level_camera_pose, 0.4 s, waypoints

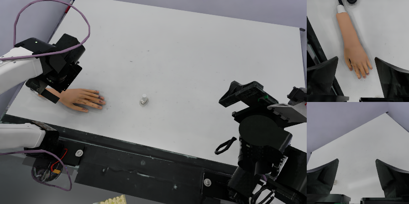R 236 450 247, 35 11 93, 83 42 -36, 93. L -322 625 381, -48 81 33, 48 -7 87, 93. Camera 722, -1 89 45, 100 1 0
R559612312535511593583542464093 L419656345452581533548493587093

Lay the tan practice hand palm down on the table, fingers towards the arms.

L416662346449585511521500598093
